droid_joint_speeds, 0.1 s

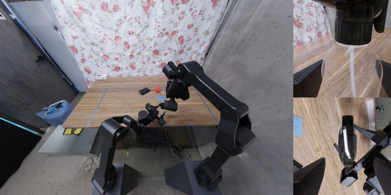R joints 24 105 115 -86 0 127, 347 -96 235, 22 10 -97, -95 23 -19, 55. L joints -35 122 43 79 18 11, 377 -79 106, 61 -80 0, -78 -59 -20, 55. Camera 8 37 621, 70 -1 -72, -3 -100 -2

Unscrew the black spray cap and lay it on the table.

[0.01, 0.08, -0.05, 0.09, -0.01, -0.08, 0.35, 0.05, -0.02, 0.02, -0.05, 0.11, -0.06, 0.83]
